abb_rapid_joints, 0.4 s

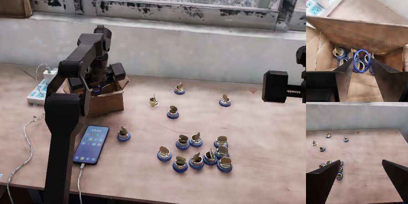R joints 0 69 75 -45 0 -1, 350 -230 279, 77 0 -64, 0 -100 1, 85. L joints 7 140 132 -57 -14 -27, 565 341 92, 39 29 -87, 61 -79 1, 34. Camera -197 -1 623, 79 14 -59, 18 -98 0
T_ROB_R: MoveAbsJ [-0.4,69.5,74.9,-45.3,-0.3,-0.6], vmax, fine, tool0;
T_ROB_R: g_MoveTo 85.4;
T_ROB_L: MoveAbsJ [6.9,139.6,132.3,-56.7,-14.1,-27.3], vmax, fine, tool0;
T_ROB_L: g_MoveTo 33.8;

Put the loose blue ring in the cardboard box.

T_ROB_L: MoveAbsJ [7.1,142.0,133.0,-56.7,-13.1,-27.5], vmax, fine, tool0;
T_ROB_L: g_MoveTo 50.3;
